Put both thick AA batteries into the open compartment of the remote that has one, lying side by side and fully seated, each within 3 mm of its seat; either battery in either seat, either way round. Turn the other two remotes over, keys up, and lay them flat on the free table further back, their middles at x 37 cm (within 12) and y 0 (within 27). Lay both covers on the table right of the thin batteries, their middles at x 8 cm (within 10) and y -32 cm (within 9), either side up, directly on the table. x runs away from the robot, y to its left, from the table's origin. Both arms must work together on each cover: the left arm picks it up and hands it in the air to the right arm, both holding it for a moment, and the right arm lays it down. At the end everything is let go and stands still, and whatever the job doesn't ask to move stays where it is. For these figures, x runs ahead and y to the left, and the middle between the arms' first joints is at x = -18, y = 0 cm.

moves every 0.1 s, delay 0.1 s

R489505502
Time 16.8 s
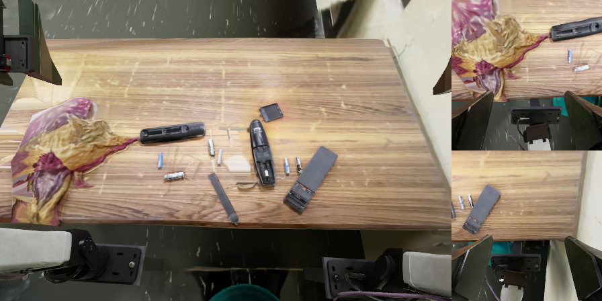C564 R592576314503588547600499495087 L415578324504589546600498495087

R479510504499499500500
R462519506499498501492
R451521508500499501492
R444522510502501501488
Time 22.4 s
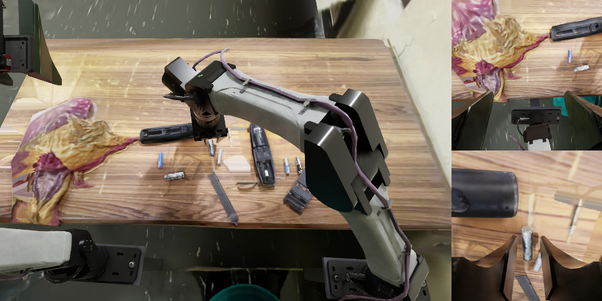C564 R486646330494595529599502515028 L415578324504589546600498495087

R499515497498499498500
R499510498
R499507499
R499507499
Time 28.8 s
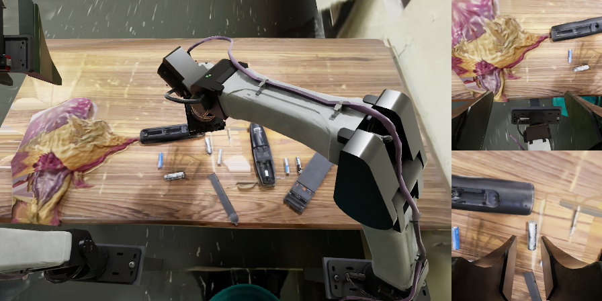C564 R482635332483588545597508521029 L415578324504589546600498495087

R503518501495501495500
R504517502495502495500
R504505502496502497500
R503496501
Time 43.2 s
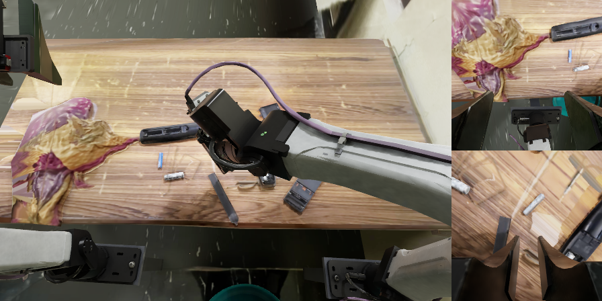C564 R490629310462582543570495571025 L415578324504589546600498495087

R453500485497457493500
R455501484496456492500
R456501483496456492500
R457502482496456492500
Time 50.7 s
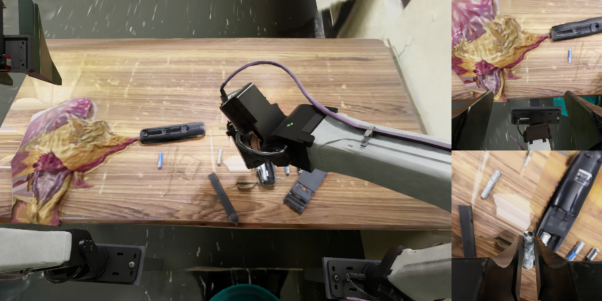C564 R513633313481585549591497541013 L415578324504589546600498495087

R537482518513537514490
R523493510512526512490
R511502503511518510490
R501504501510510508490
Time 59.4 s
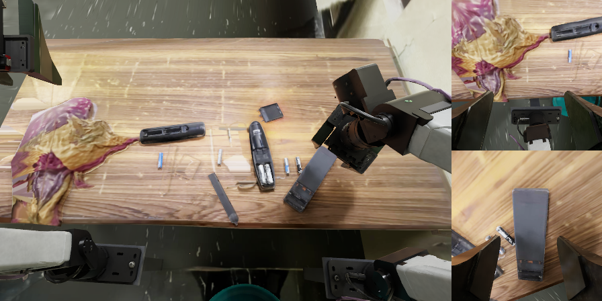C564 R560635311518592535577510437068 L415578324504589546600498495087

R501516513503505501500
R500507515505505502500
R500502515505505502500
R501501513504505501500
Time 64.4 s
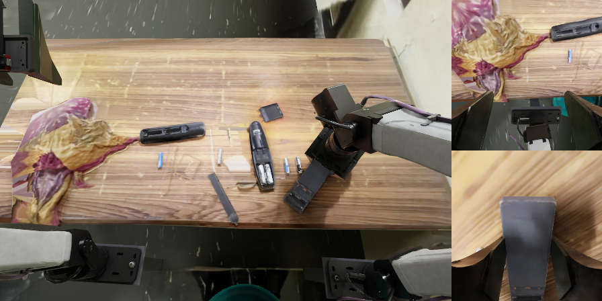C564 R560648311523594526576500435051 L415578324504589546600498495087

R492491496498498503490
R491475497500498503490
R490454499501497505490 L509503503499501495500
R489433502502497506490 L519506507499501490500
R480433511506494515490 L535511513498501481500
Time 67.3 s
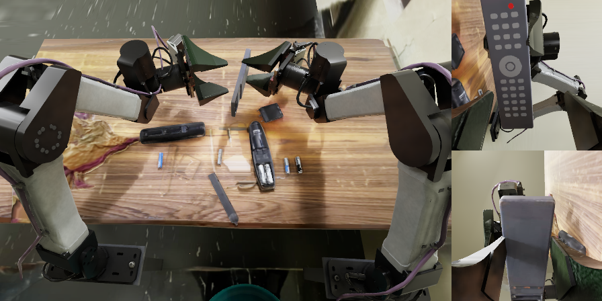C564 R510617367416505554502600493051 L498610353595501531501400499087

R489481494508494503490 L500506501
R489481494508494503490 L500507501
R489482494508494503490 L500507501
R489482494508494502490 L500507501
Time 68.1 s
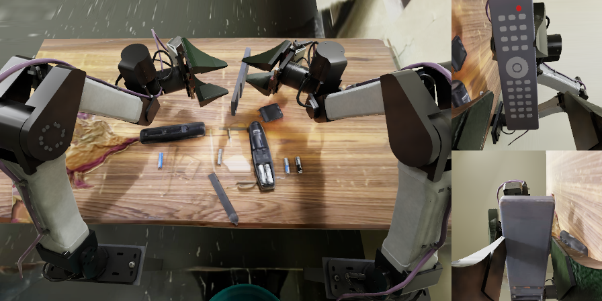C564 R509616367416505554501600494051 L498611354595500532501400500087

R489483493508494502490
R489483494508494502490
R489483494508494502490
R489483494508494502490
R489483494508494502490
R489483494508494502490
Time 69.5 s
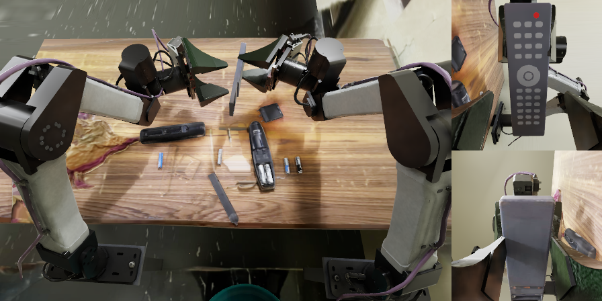C564 R507612365413499550499600501051 L498611353595500532501400499087

hold
R497500499500499500490 L503499497500501500500
R494500497 L507499495500502500500
R491499495501498500490 L510499492500503500500
R488500493 L511499491500503500500
R491500495 L507499495
R496500498 L502500498
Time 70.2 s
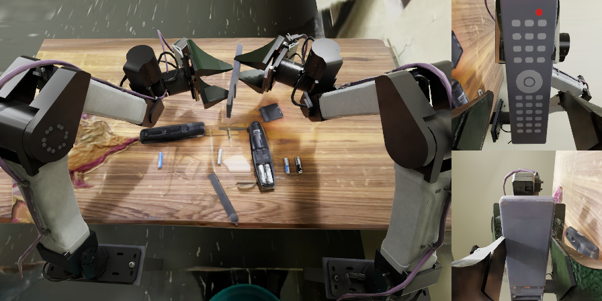C564 R504611364412499547499600501051 L501611351596500529501400499087

L499499500500500500460
R501501501 L499499501500500500460
R501501501 L499499501500500500460
R502501501 L499500501500500500460
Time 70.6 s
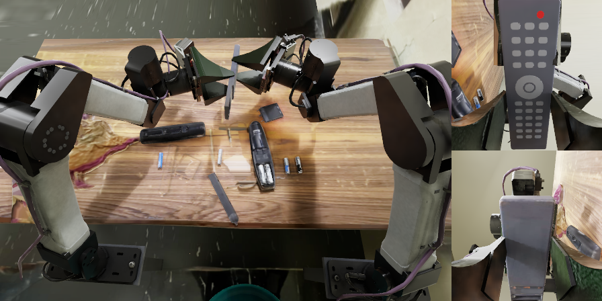C564 R503611363412499547499600501051 L502611350596500528500400499051

R502501501 L499500501500500500460
R501501501 L499500501500500500460
hold
R501501501
R502501501500501500524
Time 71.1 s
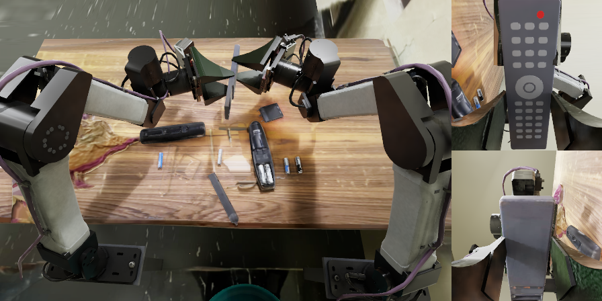C564 R503611363412499547499600501051 L502611350596500528500400499051

R502501501500501500524
R501501501500501500522
R502502501 L499497500
R501503501 L499495500
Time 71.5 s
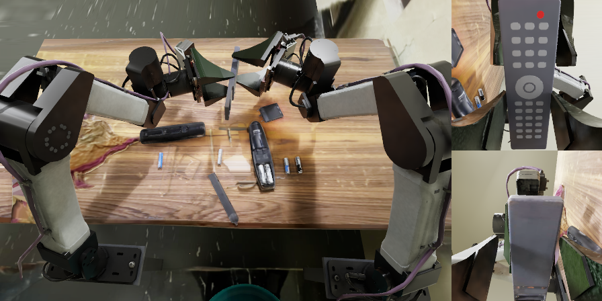C564 R503611363412498547498600502074 L502613351596501528501400500051

R501504501 L499495500
R501504501 L500496500
R502504501 L500496500
R502504501 L500495500
R515504499 L487496503
R528504498 L475496506501499501490
R535497481498500498506 L465501511502498509490
R541490467497500498506 L461505513502498517490
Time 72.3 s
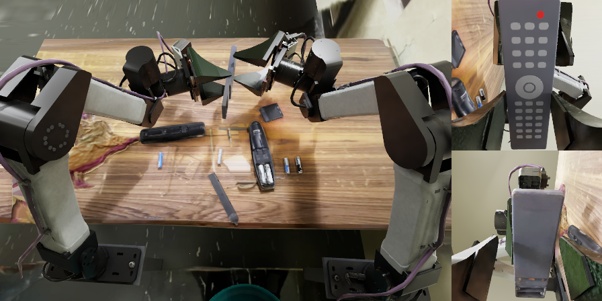C564 R505611363411497546498600503075 L498613353595502530501400501051

R533477455499498499509 L465507512504500527490
R523460451503497500506 L471501511507502532490
R515463458504497500506 L473499511508503536490
R512475466 L470507509506502539490
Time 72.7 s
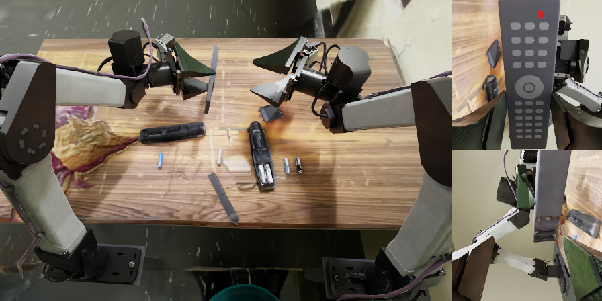C564 R515605350411498545499600501085 L488617361590526535528404499051

R510489480 L468516506503501541490
R509498488 L467520504502501542490
R508500493 L465520504502500542490
R507499493 L465523506501500542490
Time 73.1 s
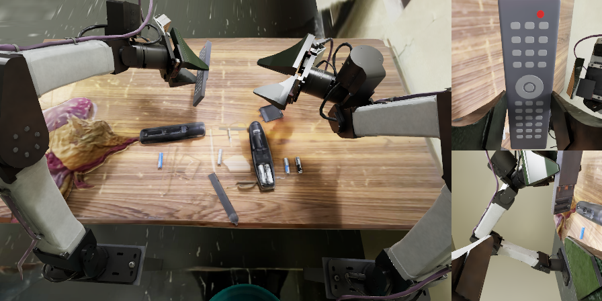C564 R515602346410498544499600503086 L481620366576552539558419496051

R507499493 L464528507499500542490
R507499493 L465531506498500543490
R507499493 L466529505498500543490
R507499493 L465524506499499542490
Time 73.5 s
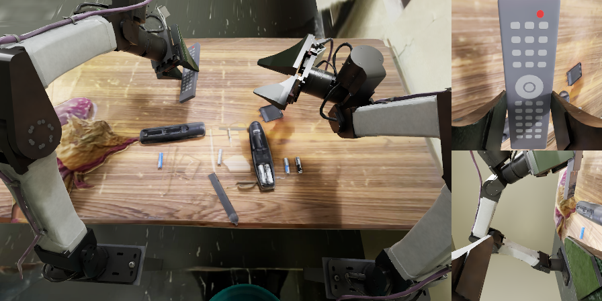C564 R516602346410498544499600502086 L471628373545578543587451497051

R506498495 L464520508500499542490
R503499498 L463518510501499541490
R501502499 L468523506500499534490
R500505499 L474527502499500527490
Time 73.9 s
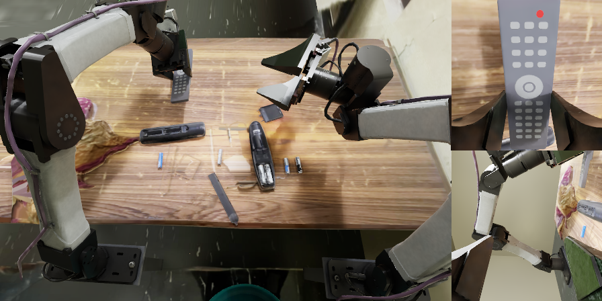C564 R517600345411498545499600503086 L464635378514588545599485499051

R500505500 L480529498499501518490
R500504500 L487528498499501511490
R500504500 L492524498500502507490
R500504500 L496522499500502505490
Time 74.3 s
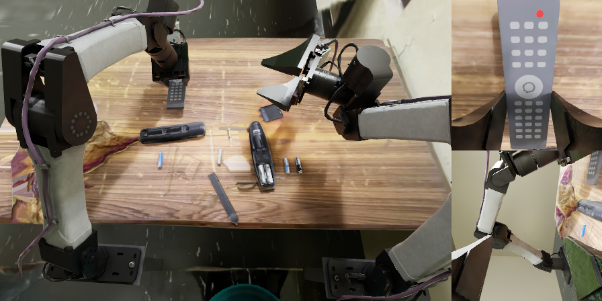C564 R517601345411498545499600502086 L460644378503590544600497500051

R500504500 L497515499500502504490
R500504500 L498508499500503503490
R500504500 L498504498500503503490
R500503500 L498502497500503503490
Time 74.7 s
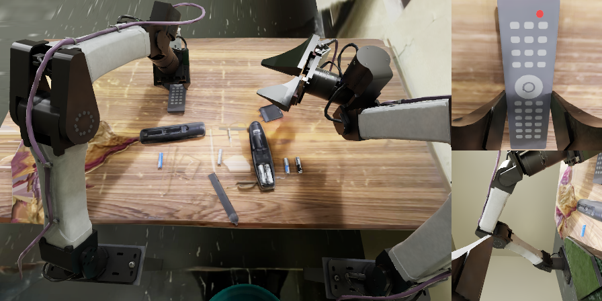C564 R517601345411498545499600501086 L459647378502589545600497500051

R500503500 L498503496499503503490
R500502500 L498503495499502503490
L498502495499502503490
L498502495499502503490
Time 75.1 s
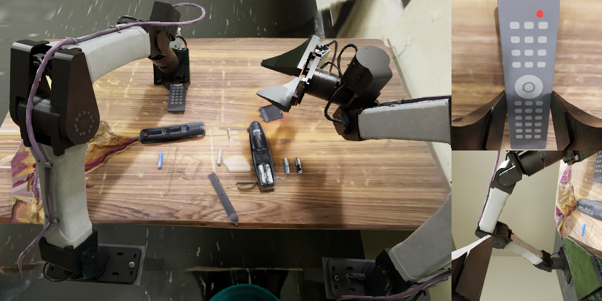C564 R517601345411499545499600501086 L459647379502589545600497500051

L498502495499502503490
L498502495499502503490
L498502495498502503490
L498502495498502503490
L498502495498502502490
L498502495498502502490
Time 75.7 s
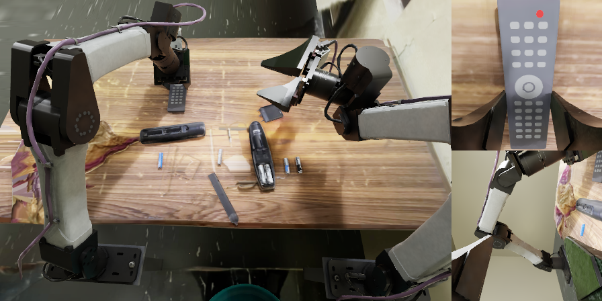C564 R517602345411499545499600501086 L459647379501589546600499500051

L498502495
L498502495
L498502495
L498502495
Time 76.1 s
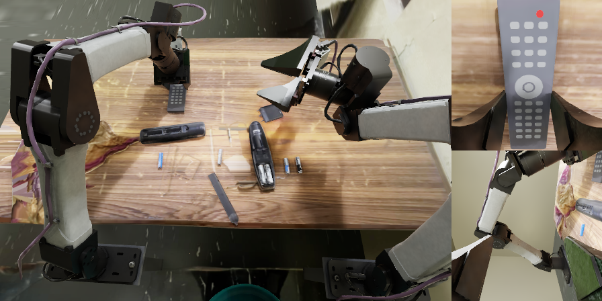C564 R517602345411499545499600501086 L459647378501589546600499499051

L498502495
L498502495
L498502496
L498502495
L498502496
L498502496
L498502496
L499500498499500501518
L500498500500500500518
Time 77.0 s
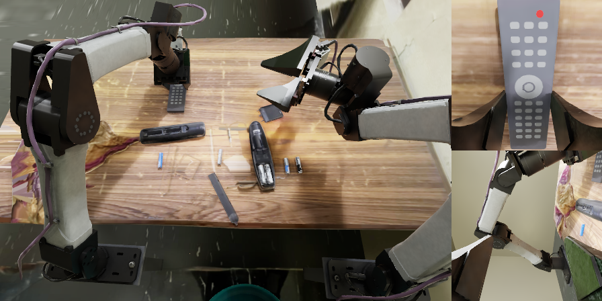C564 R517602345411499545499600501086 L459647378501589546600499498051

L500498500500500500516
L500498500
L500486500
L500475500
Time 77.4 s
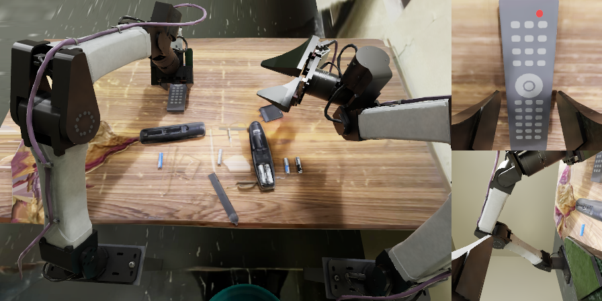C564 R517602345411499545499600501086 L459647378501589546600499499068

L500453499
L501433500501501500500
L503435491501510500500
L504446478500519502500
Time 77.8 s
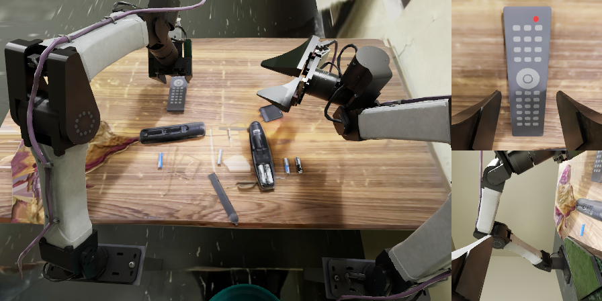C564 R517602345411499545499600501086 L460636381502588547600500497068

L506465464499528503500
L511475459499534503500
L514482459500538502500
L516483465502540500500
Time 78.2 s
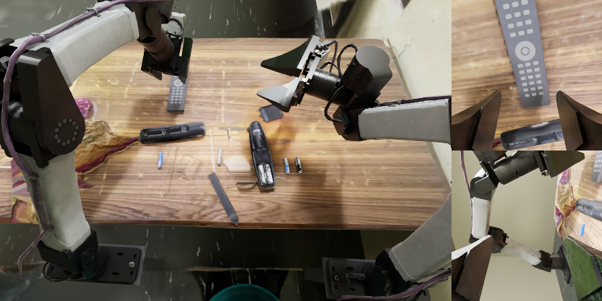C564 R517602345411499545499600501086 L460632369508591541595505470068

L517482469503540499500
L518480471504540498500
L519480471505541498500
L519481469505541498500
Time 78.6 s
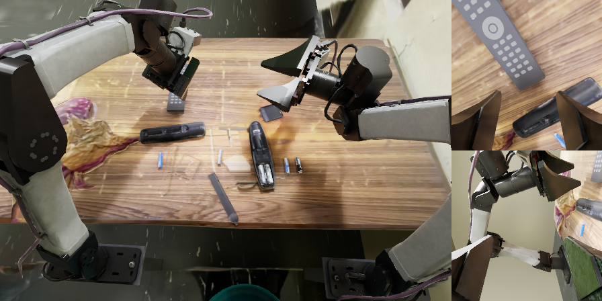C564 R517602345411499545499600501086 L463632358519592534578507438068

L518482468504541498500
L517482468504541498500
L516484466503541498500
L515485461501541499500
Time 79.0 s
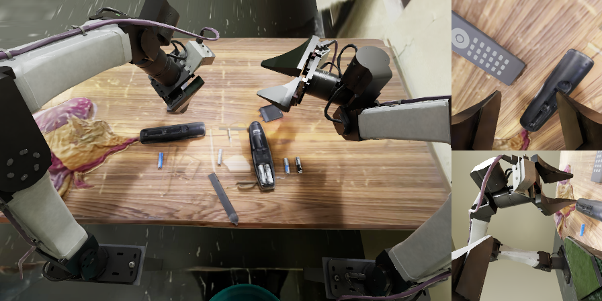C564 R517602345411499545499600501086 L466631351528592528553510416068

L513491461500538499500
L511496462499534499500
L508508471499525498504
L506516479499517497500
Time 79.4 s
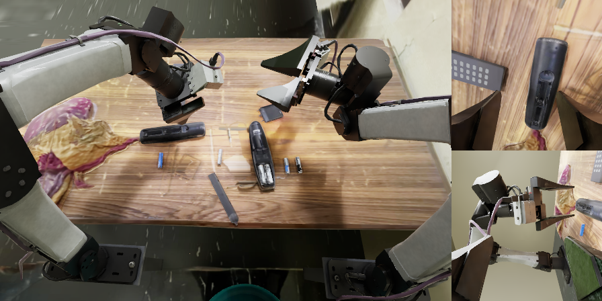C564 R517602345411499545499600501086 L469632341534593517518511402068

L505516487499510496500
L508512495501506495500
L510503500502504494500
L509499500501503494500
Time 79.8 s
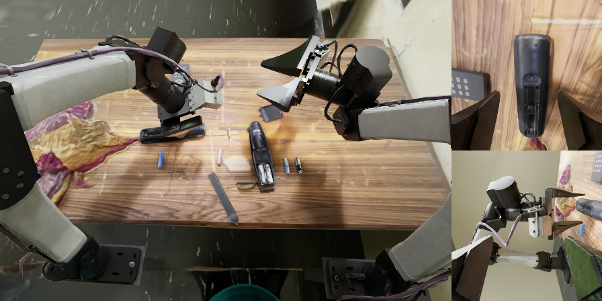C564 R517602345411499545499600501086 L468639338534593514511510401071

L508496498500502495500
L508496496499502495500
L507496495498502496500
L507497494498502496500
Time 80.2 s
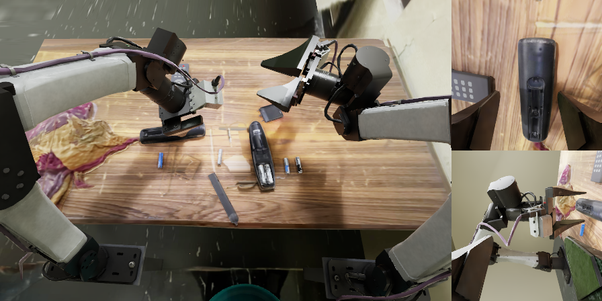C564 R517602345411499545499600501086 L469639339535593515511512401071

L506497494498502496500
L506497494498502496500
L506497494498502496500
L506497494498502496500
L506497494498502496500
L505497495498501496500
L504497496498501497500
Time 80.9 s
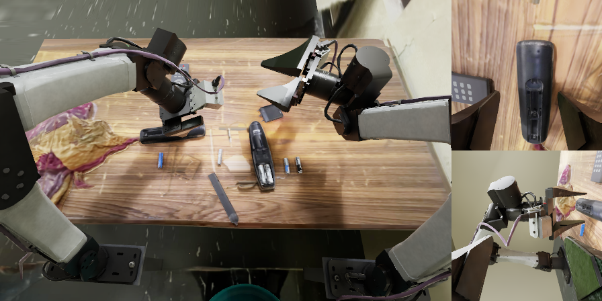C564 R517602345411499545499600501086 L470639338537592514510511401071

L502496497
L501496498
L500497498
L500497498
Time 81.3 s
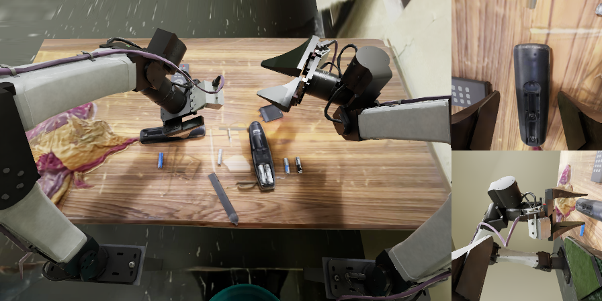C564 R517602345411499545499600501086 L471639338538592513510510401071

L499497499
L499497499
L499497499
L499497499
L499497499
L499497499
L499497499
L500497500
L501499499
L502501499500501500500
L501503499499501501500
L501506498
L497512498497499502500
L494518499495498503500
L492524498493498503500
L491529496491498504500
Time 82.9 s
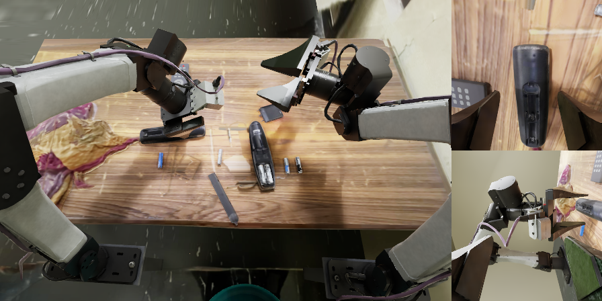C564 R517602345411499545499600501086 L471641338538592511509508401071

L490530496491497504500
L489528497492497504500
L491521498494498503500
L493515499496498502500
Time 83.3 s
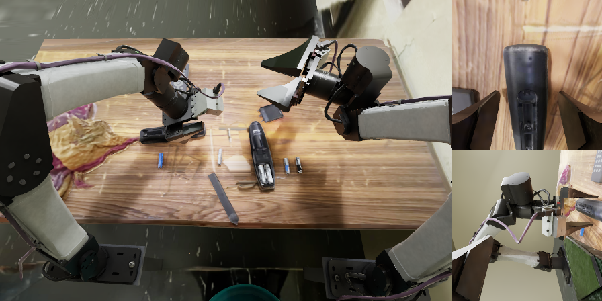C564 R517602345411499545499600501086 L469647337535593505510502401071

L495510499497498502500
L495509499497499501500
L495509499497499502460
L495509499497499501460
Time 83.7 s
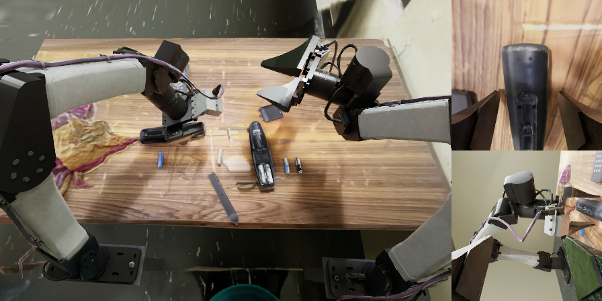C564 R517602345411499545499600501086 L469647337535594505510502401056

L496509499497499502460
L495509499497499502460
L495509499497498502460
L495509499497498502460
